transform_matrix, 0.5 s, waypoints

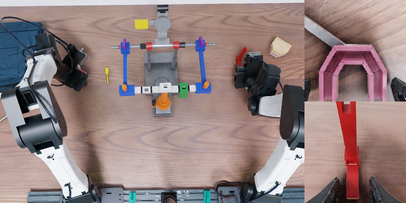R 469 -287 16, 86 11 -50, 12 -99 -1, 32. L 427 340 16, 23 -13 -96, -51 -86 -1, 85. Camera 22 55 891, 33 0 -94, -1 -100 0
right matrix: 0.502 0.115 0.857 0.469 0.049 -0.993 0.105 -0.287 0.863 -0.011 -0.504 0.016; gripper: 0.032
left matrix: 0.829 -0.510 0.229 0.427 -0.493 -0.860 -0.130 0.340 0.263 -0.005 -0.965 0.016; gripper: 0.085

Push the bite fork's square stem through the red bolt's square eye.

right matrix: 0.500 0.106 0.860 0.471 0.050 -0.994 0.093 -0.285 0.865 -0.004 -0.502 0.016
left matrix: 0.828 -0.509 0.236 0.427 -0.492 -0.861 -0.129 0.340 0.269 -0.009 -0.963 0.016; gripper: 0.086
